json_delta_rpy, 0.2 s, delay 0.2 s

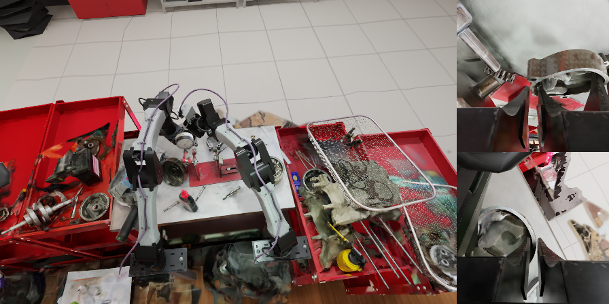R 528 92 92, 44 73 -52, 88 -46 10, 9. L 461 136 88, 7 -6 -100, 69 -72 10, 11. Camera -130 -44 974, 51 -2 -86, -9 -100 -3

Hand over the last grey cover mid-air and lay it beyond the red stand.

{"right": {"grip": 0.00}, "left": {"grip": 0.00}}
